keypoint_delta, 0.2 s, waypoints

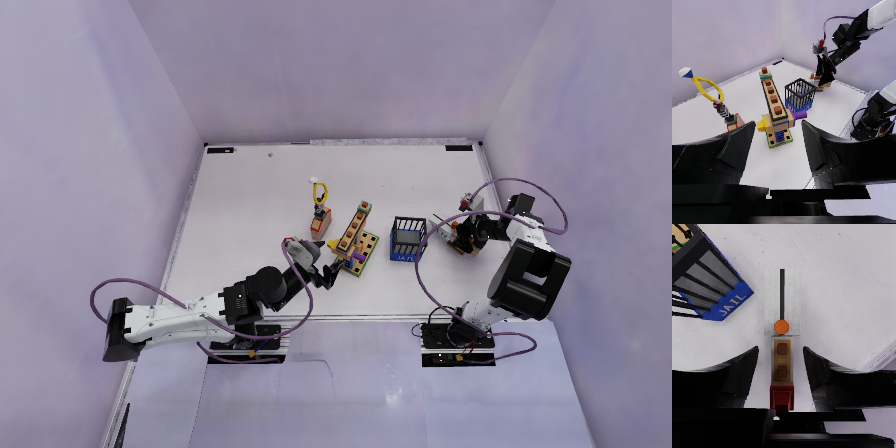R 384 878 474, -52 70 50, 70 2 71, 71. L -25 701 333, 70 1 71, 71 1 -70, 70. Camera 953, -2 86 51, 100 2 0

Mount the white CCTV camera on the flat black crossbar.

R500500502497499498503498505 L500500500503500497497500503
